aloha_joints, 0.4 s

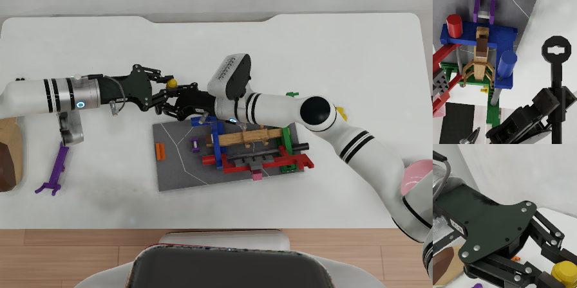R joints 41 112 -122 -58 108 33 -59, 397 118 181, 27 86 -43, 85 -42 -32, 30. L joints -32 -80 125 55 36 60 -259, 405 107 238, 24 -87 -43, 96 28 -2, 20. Camera 145 3 861, 22 1 -98, -2 -100 -2
[-0.563, -1.400, 2.177, 0.952, 0.627, 1.052, -4.522, 0.34, 0.714, 1.963, -2.128, -1.006, 1.888, 0.584, -1.030, 0.50]

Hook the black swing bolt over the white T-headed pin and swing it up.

[-0.563, -1.400, 2.177, 0.952, 0.627, 1.052, -4.522, 0.00, 0.725, 1.964, -2.141, -0.996, 1.918, 0.574, -1.048, 0.50]
